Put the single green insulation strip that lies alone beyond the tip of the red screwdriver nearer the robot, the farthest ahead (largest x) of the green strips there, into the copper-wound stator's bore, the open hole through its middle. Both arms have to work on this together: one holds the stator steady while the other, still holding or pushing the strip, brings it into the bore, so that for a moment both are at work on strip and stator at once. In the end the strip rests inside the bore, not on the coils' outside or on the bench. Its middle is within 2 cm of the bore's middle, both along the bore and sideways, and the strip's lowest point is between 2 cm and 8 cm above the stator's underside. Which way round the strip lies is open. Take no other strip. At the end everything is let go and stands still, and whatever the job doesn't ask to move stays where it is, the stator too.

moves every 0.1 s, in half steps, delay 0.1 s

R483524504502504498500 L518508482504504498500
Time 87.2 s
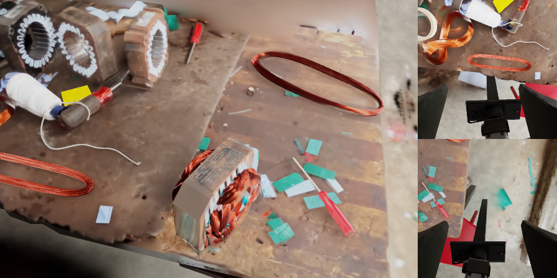C547 R590538336504587550599502488087 L417541356508589545599498487087

R467546510504506498500 L538518462508508497500
R451560509506510499490 L553518443513510495500
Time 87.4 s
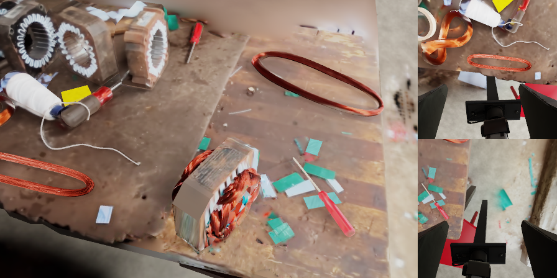C547 R589541337504586550599502488087 L419543355509589545599498486087

R449558504508514497490 L557510436517510494500
R449556504510518497494 L555510438517510494500
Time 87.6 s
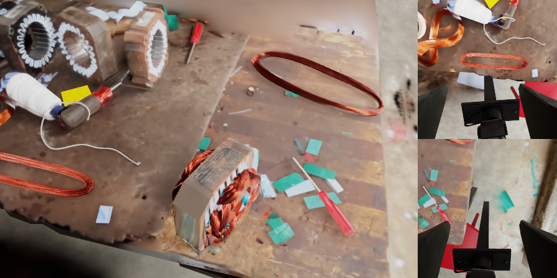C547 R584547338505586551599502488080 L424545350512587547598497481087

R470534501506516499500 L535508460510504497500
R472534501506518499494 L532512463508502497500
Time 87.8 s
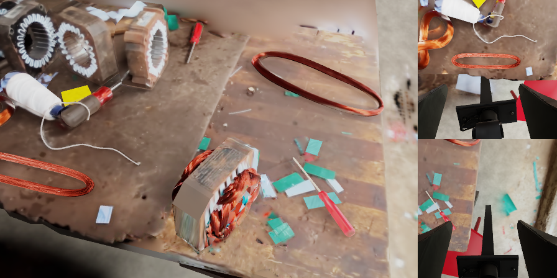C547 R580553339506585552599501486077 L429546345516585550597496476087

R467540508510518497494 L538518462510504497500
R455554509510518497500 L548522447513506495500
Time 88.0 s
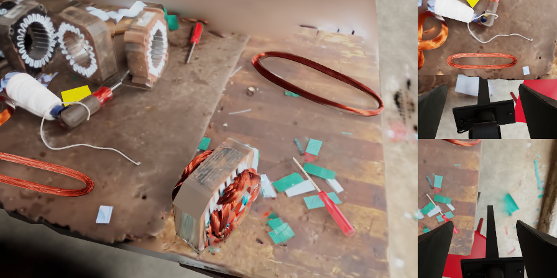C547 R577556340508585553599501483073 L432548343518584551596496474087

R472536503508516497500 L531510461510502497500
R473536503508516497493 L528510463511500495500
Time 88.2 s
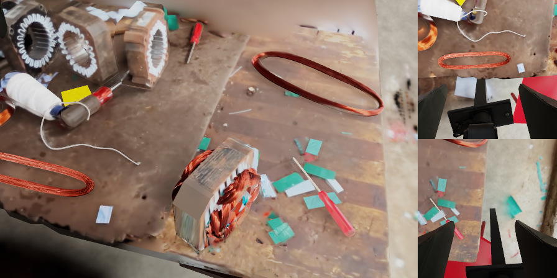C547 R573562341510584553598501481072 L437550338521582553595495469087

R469538511513518495493 L536516462513500495500
R458552511513518495500 L546522449513504495500
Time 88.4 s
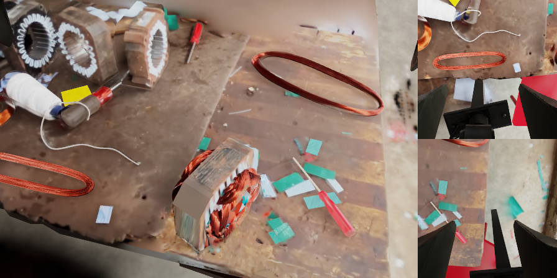C547 R571566341512583555598500479067 L440551335523581554594495467087

R475534505508516497500 L526510467510496497500
R475536505508516497494 L523512470510494497500
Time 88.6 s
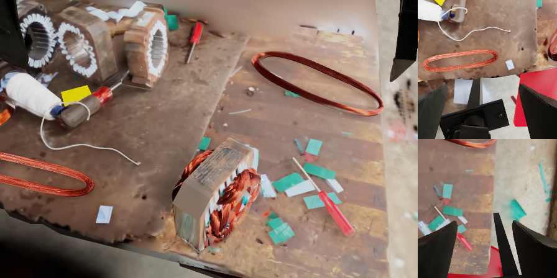C547 R567571342514582556597500477065 L445553330527579555592495461087

R468542515512518497494 L532516467513496495500
R456560513510516497500 L541522456515500496500
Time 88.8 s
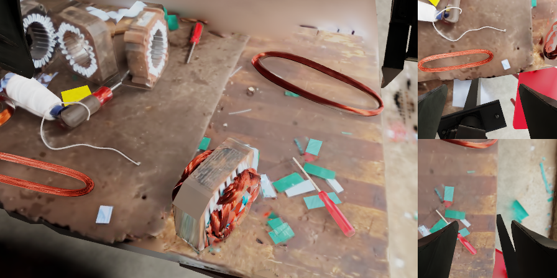C547 R564574343515581557597500474061 L448554326529577556591495459087

R475544507506516497500 L523512476513492495500
R477546507507516495493 L522508480515488494500
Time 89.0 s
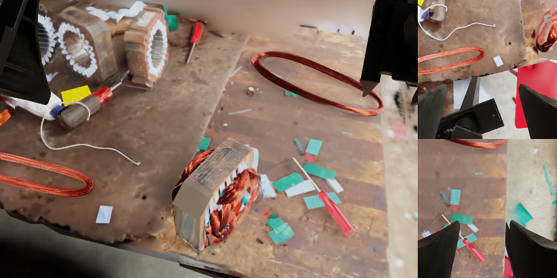C547 R560579344517580558596500472060 L452557321532576556589496454087

R468546517511518495493 L531510473517492492500
R458562515509516495500 L543518460517496492500
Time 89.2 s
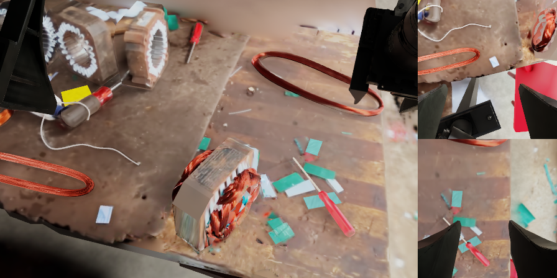C547 R558582345519578559595500470055 L455558318534574558588496453087

R475546507506516497500 L524508483515490492500
R477544507508516497494 L528506485515488490500
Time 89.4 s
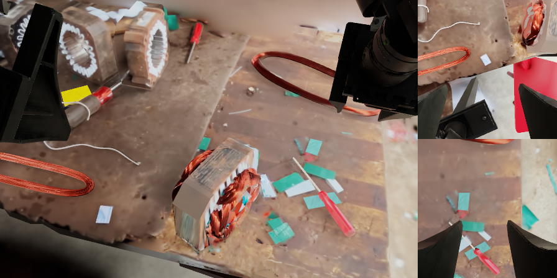C547 R554588345521578559595499468053 L459560313537573558586497449087

R468544517512516497494 L539512476517492492500
R460560516509516495500 L550520463517498492500
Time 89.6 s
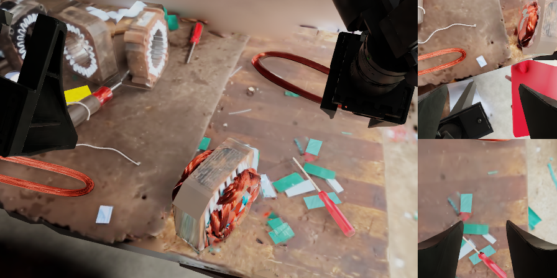C547 R552591347522576560594500465049 L461561311539570560586496448087

R469554509507516495500 L552522464519496490500
R477540507509514495500 L554518464520496486500
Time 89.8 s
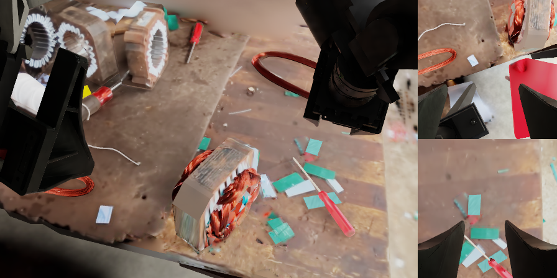C547 R548597347525576560593499463048 L466563306541569560583498445087

R483526510510512497500 L554514466520496486500
R489514507508510497500 L556522470520498484500
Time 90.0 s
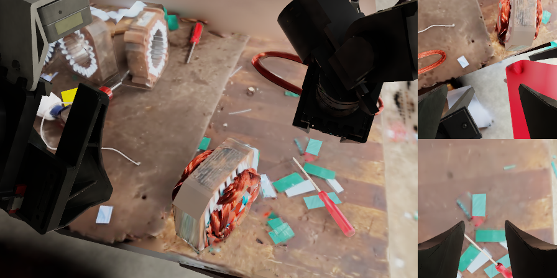C547 R546600348526575560592499461048 L471566301544566561582499443087

R498506504506508497500 L555530472522498484500
R500500504506506497500 L551534476524500487500
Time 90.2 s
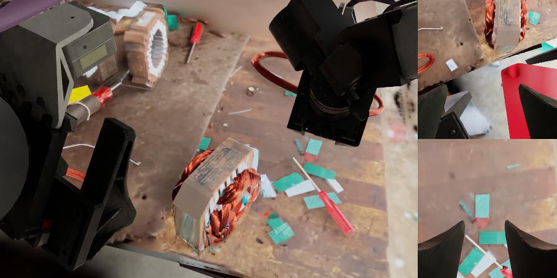C547 R545602348528575560591499459048 L476569297547562563581499441087

R500498504504504496500 L541538495524498487500
L527538511522496486500
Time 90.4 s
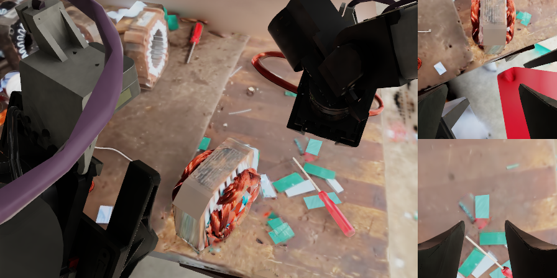C547 R545602348529574561591500458048 L481573294550558564580499440087

L514536522521496492500
R500498504 L510530521521498494500
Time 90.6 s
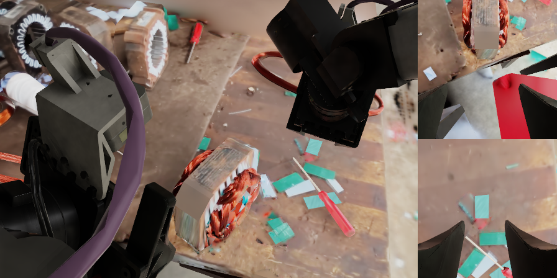C547 R545602348529574561590499457048 L484577294552554566580496440087

R500496504 L506524519520500498500
L500514518518500502500
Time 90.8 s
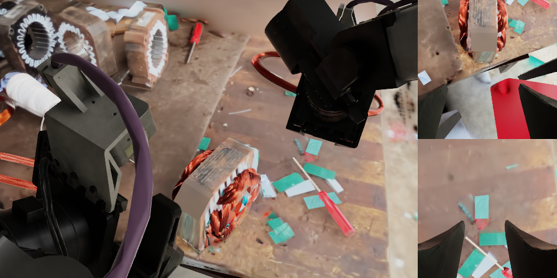C547 R545602348530573561590499457048 L485580295553551568580495440087

L498510518516500502500
L500508518514500502500
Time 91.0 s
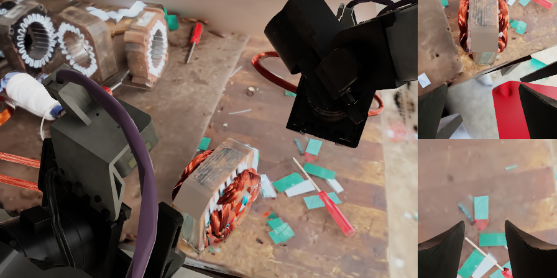C547 R545602348530573561590499457048 L485582295554549569580496440087

L498510518514498502500
L498510516514498502500
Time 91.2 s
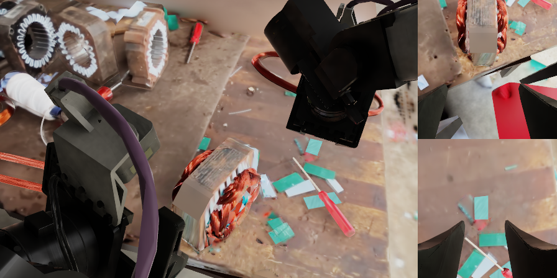C547 R545602348531573561590498457048 L486583295555548569579497439087

L500510518512498501500
L498512518512498501500
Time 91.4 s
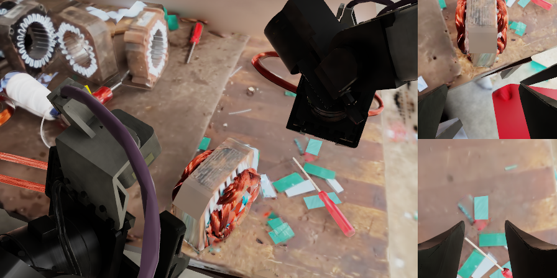C547 R545602348531573561590498457048 L486584296555547569579497439087

L496506518512498503500
L494502517512496503500
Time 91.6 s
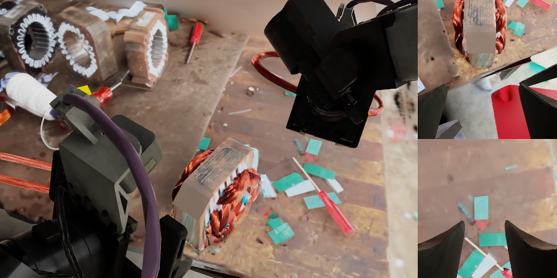C547 R545602348531573561590498457048 L487585296556546569579497439087

L496498518510496503500
L496496516510496501500
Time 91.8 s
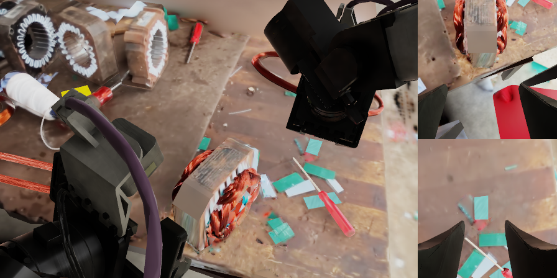C547 R545602348531573561590498457048 L487586296556545570579498438087

L496496516508496501500
L494496515508496501500
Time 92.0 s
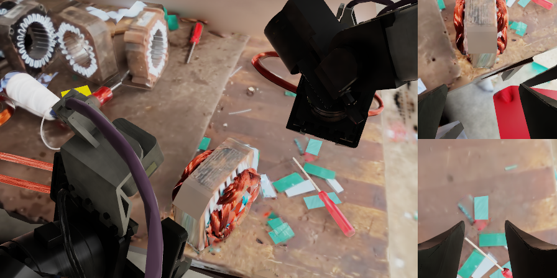C547 R545602348531573561590498457048 L487586296556545570579498439087

L497496512506496501500
L497498508
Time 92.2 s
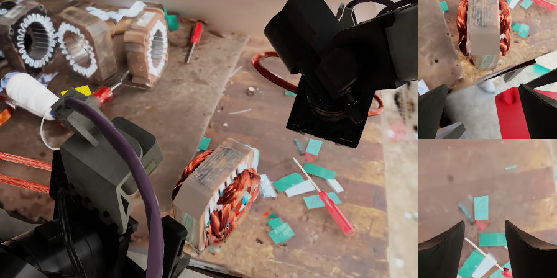C547 R545602348531573561590498457048 L486586297555544571579499439087

L500498504
hold
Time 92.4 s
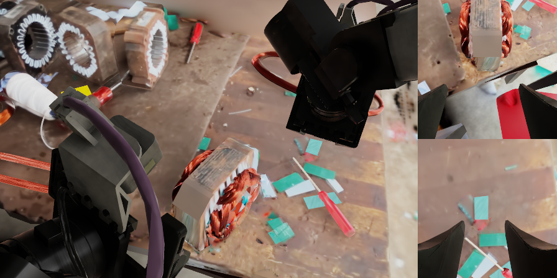C547 R545602349531573561590499457048 L486585298554543572580500440087

hold
hold
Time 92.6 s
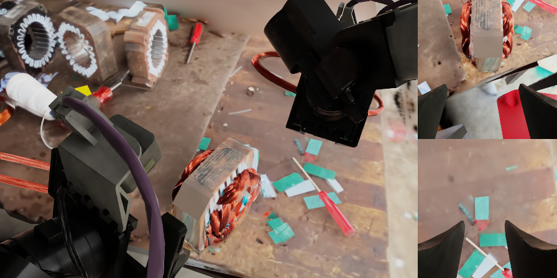C547 R545602349530573561590499457048 L486585298554543572580500440087

hold
R496520500500500500493 L515504514500500500491
R494536501500500500493 L527506527500498500491
R499540494 L519510524501500506495
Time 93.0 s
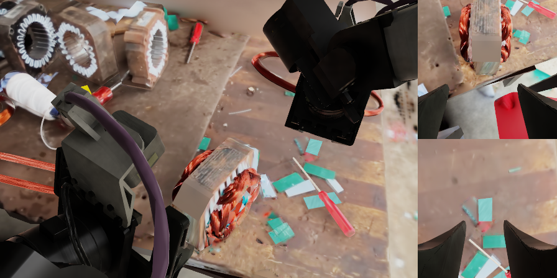C547 R544602350529572563590501457043 L488585300554541573581497442081

R510542485494502497500 L514518518501504512492
R514540481494502497500 L517520514499506510492
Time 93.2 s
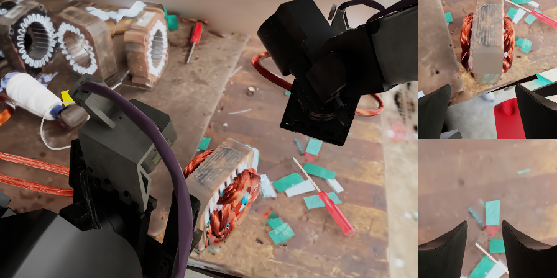C547 R542604351529572564590502457041 L490585302553541575582498443077

R516540482492502495500 L517520514497506508495
R518540480492502495500 L511520509497506508500
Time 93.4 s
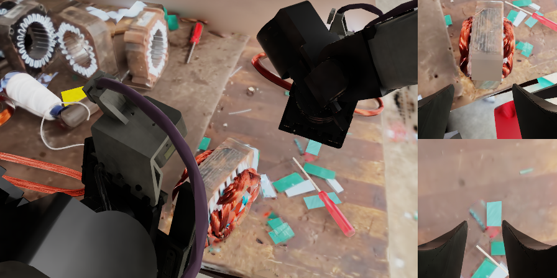C547 R542605352528571564590502457041 L492586304552541575583498444071

R518536482492502495500 L509518505497506508494
R518534482492502495500 L510516503497506506494
